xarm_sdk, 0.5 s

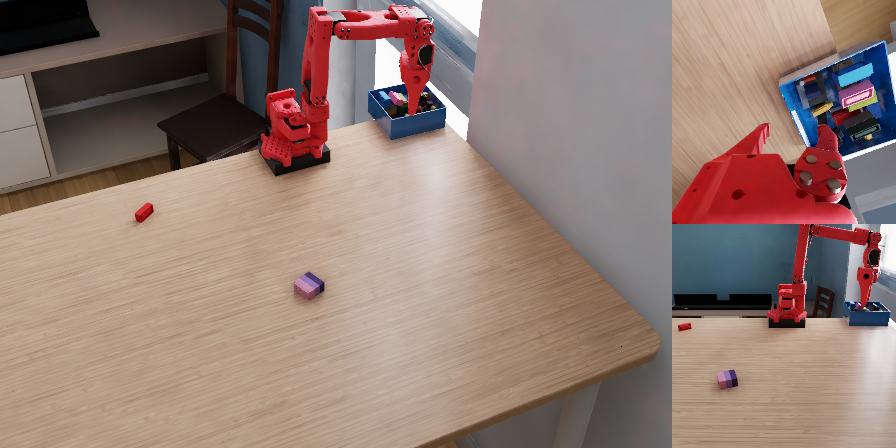R 204 -18 74, -2 0 -100, 45 90 -1, 43. Camera -429 -1102 857, 32 70 -64, 91 -41 0
arm.set_servo_cartesian([203.7, -18.0, 73.9, -179.6, -0.8, 153.5])
arm.set_gripper_position(315)

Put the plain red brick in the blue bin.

arm.set_servo_cartesian([123.4, -121.9, 76.3, -179.8, -0.5, 109.4])
arm.set_gripper_position(318)
